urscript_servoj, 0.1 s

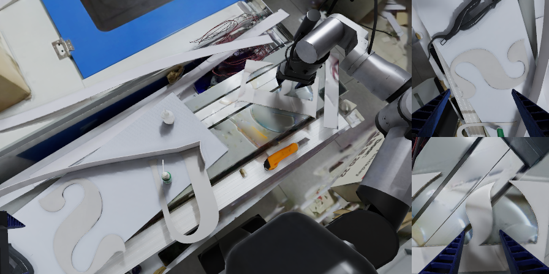R joints -86 -86 78 -73 -99 80 -36, 423 -470 24, 12 -12 -98, -72 -70 0, 59. L joints 15 139 23 -77 130 90 11, 363 424 206, 4 13 -99, 97 -26 0, 102. Camera 214 23 784, 25 -16 -95, -53 -85 0
servoj([-1.4929, -1.5021, 1.3539, -1.2769, -1.7276, 1.3970, -0.6201]) # right
rq_move(110) # right
servoj([0.2595, 2.4221, 0.3979, -1.3498, 2.2773, 1.5740, 0.1973]) # left
rq_move(4) # left

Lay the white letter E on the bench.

servoj([-1.4828, -1.5032, 1.3564, -1.2812, -1.7263, 1.3833, -0.6224]) # right
rq_move(107) # right
rq_move(3) # left
